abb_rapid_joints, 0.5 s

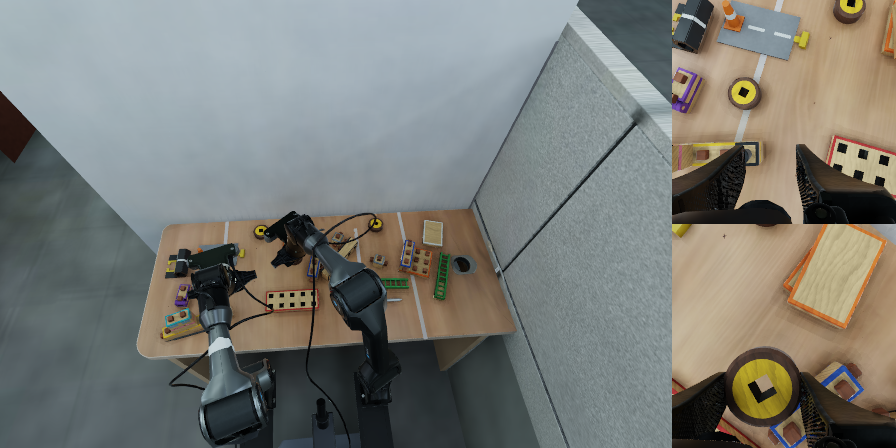R joints 30 107 -78 2 53 -9, 348 64 87, 20 17 -97, 64 -77 0, 51. L joints 15 61 -48 1 59 -1, 222 229 166, 37 12 -92, 32 -95 0, 37. Camera -173 -37 1026, 56 -3 -83, -4 -100 0
T_ROB_R: MoveAbsJ [29.8,106.6,-78.1,1.9,52.6,-8.9], vmax, fine, tool0;
T_ROB_R: g_MoveTo 51.1;
T_ROB_L: MoveAbsJ [15.2,60.6,-47.7,1.0,59.3,-1.1], vmax, fine, tool0;
T_ROB_L: g_MoveTo 37.3;

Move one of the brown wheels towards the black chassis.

T_ROB_R: MoveAbsJ [36.3,116.1,-79.3,4.0,45.2,-15.0], vmax, fine, tool0;
T_ROB_R: g_MoveTo 10.4;
T_ROB_L: g_MoveTo 38.5;
